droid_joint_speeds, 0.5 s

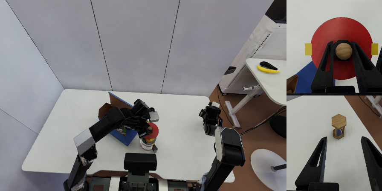R joints -9 110 -52 -28 -14 10, 456 -446 78, 77 -39 -50, -45 -89 0, 50. L joints -53 121 -137 69 -11 18, 248 -41 206, 16 -58 -80, -96 -27 0, 28. Camera -45 -3 853, 62 1 -78, 5 -100 3

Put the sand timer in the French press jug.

[-0.01, 0.07, -0.06, -0.01, 0.01, 0.00, 0.48, 0.00, 0.00, 0.00, 0.00, 0.00, 0.00, 0.82]
